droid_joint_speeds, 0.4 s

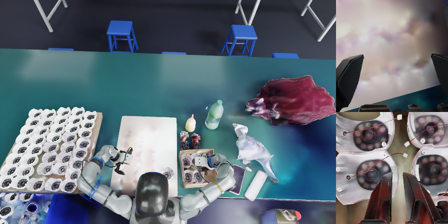R joints -90 -75 131 22 57 -30 51, 250 -230 47, 1 49 -87, 100 -1 1, 12. L joints -111 84 -125 2 -44 -9 -68, 237 177 99, -15 -44 -89, -97 24 4, 81. Camera -148 -29 1180, 57 -1 -82, 1 -100 2

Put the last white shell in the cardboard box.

[-0.20, -0.13, 0.02, -0.13, -0.01, 0.10, 0.13, 0.85, 0.00, 0.00, 0.00, 0.00, 0.00, 0.00, 0.00, 0.00]
